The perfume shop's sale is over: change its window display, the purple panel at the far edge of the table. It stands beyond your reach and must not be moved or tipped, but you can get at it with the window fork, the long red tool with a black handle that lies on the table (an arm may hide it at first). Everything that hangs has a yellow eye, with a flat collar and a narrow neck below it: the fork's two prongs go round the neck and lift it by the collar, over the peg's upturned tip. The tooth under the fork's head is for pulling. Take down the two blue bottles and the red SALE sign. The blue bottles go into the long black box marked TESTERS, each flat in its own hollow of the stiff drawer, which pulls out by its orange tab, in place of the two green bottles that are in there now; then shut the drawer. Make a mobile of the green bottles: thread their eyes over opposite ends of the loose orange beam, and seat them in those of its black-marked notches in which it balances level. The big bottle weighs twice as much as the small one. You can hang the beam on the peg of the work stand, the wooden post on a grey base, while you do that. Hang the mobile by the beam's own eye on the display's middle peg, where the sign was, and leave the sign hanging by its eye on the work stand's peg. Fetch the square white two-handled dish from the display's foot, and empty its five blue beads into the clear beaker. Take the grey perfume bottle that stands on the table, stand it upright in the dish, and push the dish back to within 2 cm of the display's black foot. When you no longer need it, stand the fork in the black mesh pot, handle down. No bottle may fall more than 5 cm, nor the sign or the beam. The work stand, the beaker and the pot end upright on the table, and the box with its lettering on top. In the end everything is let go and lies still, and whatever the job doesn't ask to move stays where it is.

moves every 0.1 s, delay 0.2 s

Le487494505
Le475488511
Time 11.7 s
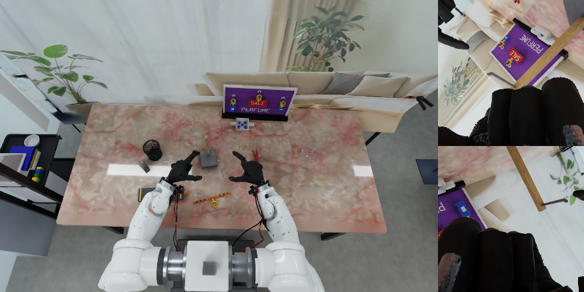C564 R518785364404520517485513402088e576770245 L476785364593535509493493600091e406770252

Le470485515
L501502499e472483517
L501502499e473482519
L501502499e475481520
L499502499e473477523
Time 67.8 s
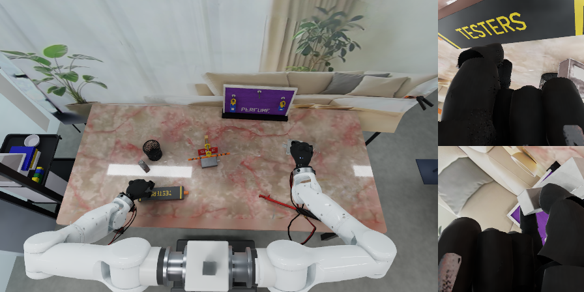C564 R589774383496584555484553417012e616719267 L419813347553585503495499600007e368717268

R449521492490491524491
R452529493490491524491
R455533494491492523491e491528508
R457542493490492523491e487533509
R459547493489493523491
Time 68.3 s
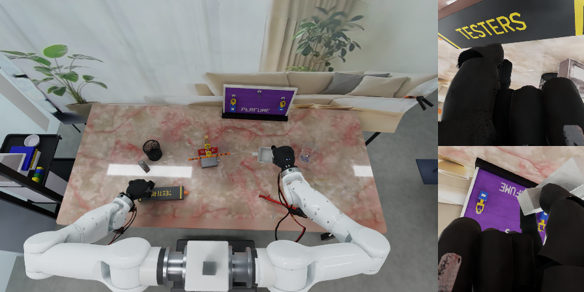C564 R562785379451579536480529407012e614725270 L419813347553585503495499600007e368717268

R462551493489493522491
R461552493490493522491
R467548494491494518491
R473543496493495515491
R485533499496498509491
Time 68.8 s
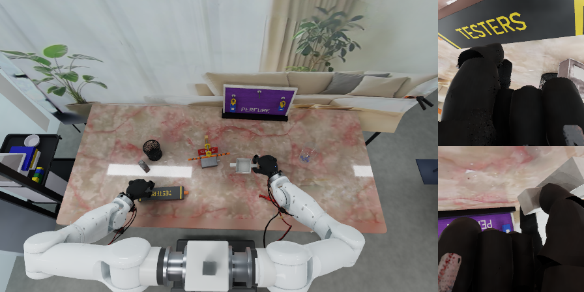C564 R541808376418556514487505401012e605742276 L419813347553585503495499600007e368717268

R495528499498500504491
R499520500
R500516499
R500508500
R500503500
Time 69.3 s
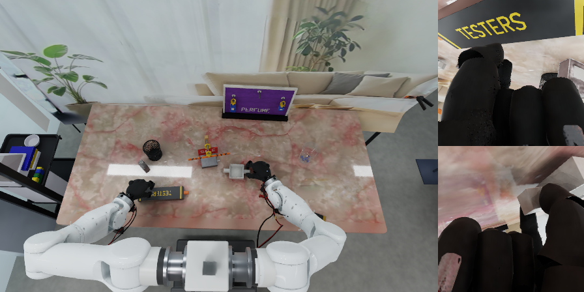C564 R535823376412546509490499401012e596752280 L419813347553585503495499600007e368717268

R499499500500500500516
R499499500500500500516
R499499499500499500509
hold
hold
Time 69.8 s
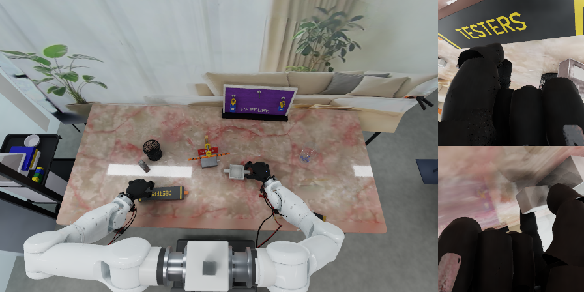C564 R535824375412546508490498401021e595752281 L419813347553585503495499600007e368717268

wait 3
R504491500
R507482500
R510471498
R510464495
R496473481
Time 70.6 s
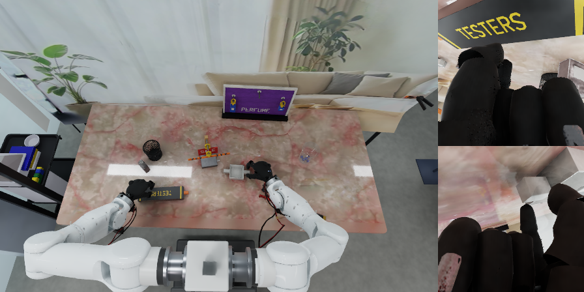C564 R537820375412547508490498401022e598750279 L419813347553585503495499600007e368717268

R481486468499498499500
R464497453497497499500
R460500448497497499500
R451502452497496500500
R449503461497497500500
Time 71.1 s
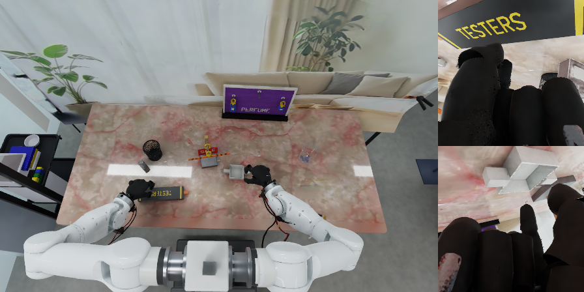C564 R530811362413549507491497400022e605743273 L419813347553585503495499600007e368717268

R441503475498497500500
R436505484498497500500
R432505493498497500500
R432505499498497500500
R433505502498497499500
